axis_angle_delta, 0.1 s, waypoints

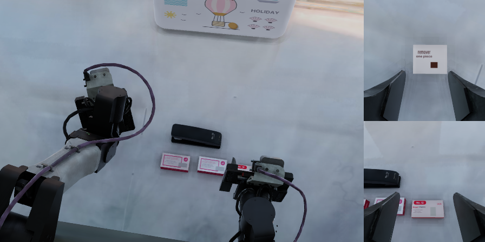R 386 -147 96, 98 3 -19, 2 -100 -6, 80. L 478 205 30, 72 27 -64, 36 -93 2, 64. Camera 47 -45 1033, 41 7 -91, 16 -99 0

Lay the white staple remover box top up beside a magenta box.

right position: -0.8 0.0 0.1; rotation: -0.08 -0.55 0.83 0.6
left position: 0.6 0.0 -0.1; rotation: 0.46 -0.72 -0.52 1.1; gripper: 6.4
